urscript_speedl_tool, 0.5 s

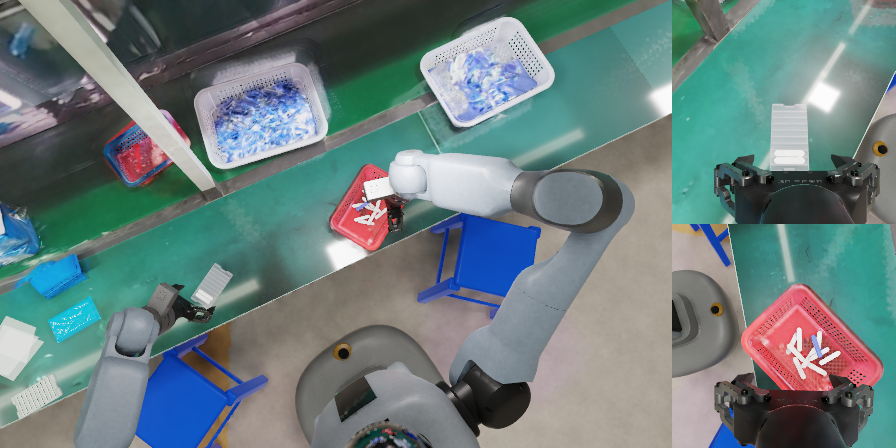R 130 1184 303, -9 100 -2, -23 0 97, 103. L -374 1247 78, 18 94 29, 85 0 -53, 103. Camera 1303, 0 98 22, 100 0 0

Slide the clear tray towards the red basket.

speedl(in_tool([0.003, 0.031, 0.029, 0.07, -0.04, -0.66]), a=5) # right
rq_move(201) # right
speedl(in_tool([0.024, -0.001, 0.084, 0.00, 0.00, 0.00]), a=5) # left
rq_move(47) # left
